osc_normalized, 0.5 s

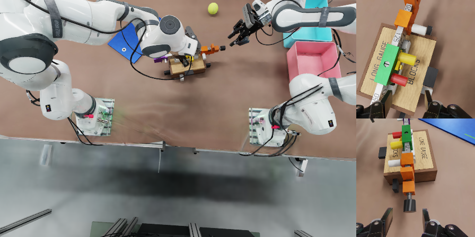R 410 -253 167, -15 60 -78, 98 16 -7, 47. L 270 12 176, 23 -15 -96, -84 -54 -12, 51. Camera -246 9 1035, 22 1 -98, 6 -100 0

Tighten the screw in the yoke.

[0.017, -0.049, -0.008, 0.509, 0.238, -0.064, -0.09, 0.336, -0.028, 0.075, 0.217, 0.286, -0.382, -0.23]
